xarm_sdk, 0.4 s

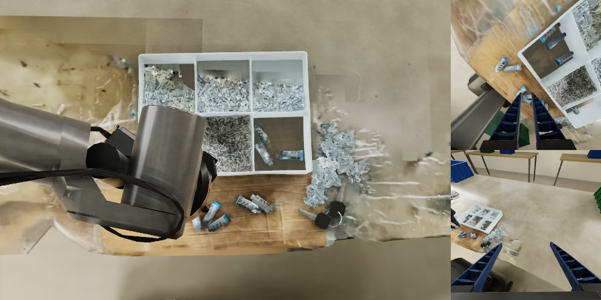R 241 -413 239, 75 31 -59, 39 -92 0, 101. L 248 51 55, 0 0 -100, 82 -57 0, 20. Camera 190 -2 893, 15 0 -99, 2 -100 0
right.set_servo_cartesian([241.2, -413.0, 239.1, 179.9, -54.0, 22.9])
right.set_gripper_position(850)
left.set_servo_cartesian([247.6, 51.4, 55.3, -180.0, 0.1, 55.6])
left.set_gripper_position(167)

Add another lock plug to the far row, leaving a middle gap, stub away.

left.set_servo_cartesian([237.7, 48.8, 46.4, -180.1, -0.1, 37.9])
left.set_gripper_position(162)
